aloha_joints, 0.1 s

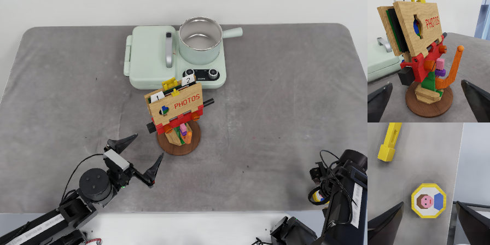R joints -41 62 34 -49 6 43, 123 -443 39, 2 -25 -97, -99 -11 1, 69. L joints -47 50 12 29 -6 -1, 238 85 168, 77 -61 -17, -62 -78 1, 90. Camera -12 -12 873, 42 -1 -91, -1 -100 0
[-0.812, 0.879, 0.214, 0.504, -0.112, -0.023, 0.99, -0.719, 1.074, 0.592, -0.858, 0.109, 0.753, 0.76]

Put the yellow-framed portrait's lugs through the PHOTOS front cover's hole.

[-0.812, 0.879, 0.214, 0.504, -0.112, -0.023, 1.00, -0.727, 1.093, 0.576, -0.814, 0.110, 0.745, 0.77]
